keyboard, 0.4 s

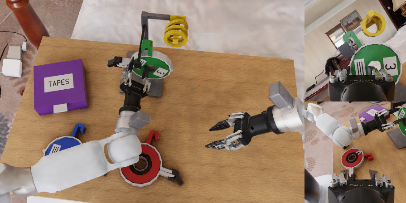R 158 780 274, -72 69 0, 30 31 90, 60. L -43 826 549, 13 0 99, 83 54 -10, 47. Camera 1072, 0 90 44, 100 0 0

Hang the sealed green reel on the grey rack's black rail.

L> a4 w8 x44
